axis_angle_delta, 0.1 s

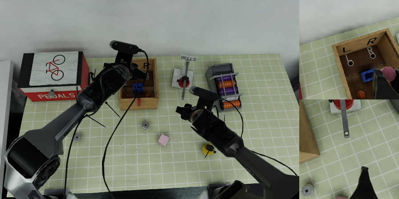R 282 -212 161, 47 -12 -87, -35 -93 -6, 48. L 434 11 231, 63 -21 -75, -31 -95 0, 15. Camera -1 -7 909, 41 -6 -91, -5 -100 4

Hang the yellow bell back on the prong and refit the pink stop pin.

right position: -3.4 -1.4 -0.9; rotation: -0.07 0.18 -0.98 2.0; gripper: 4.8
left gripper: 0.7
